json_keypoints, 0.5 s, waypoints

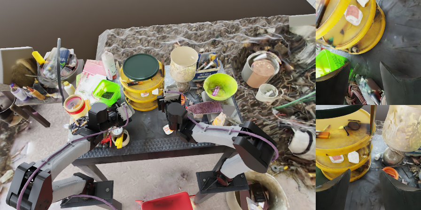R 357 -81 206, 99 10 -5, 11 -99 4, 54. L 323 121 152, 67 -64 -38, -73 -47 -50, 56. Camera -162 -7 924, 55 -3 -84, -9 -100 -2
{"right": {"points": [237.4, -93.1, 211.7, 352.7, -43.9, 204.4, 360.5, -117.3, 207.1]}, "left": {"points": [242.7, 197.7, 197.6, 295.6, 103.6, 132.9, 350.7, 138.9, 170.7]}}

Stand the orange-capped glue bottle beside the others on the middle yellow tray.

{"right": {"points": [209.3, -165.4, 251.4, 323.9, -114.7, 243.9, 332.8, -187.7, 247.5]}, "left": {"points": [258.4, 161.5, 206.6, 283.7, 68.1, 125.0, 349.4, 81.4, 170.1]}}
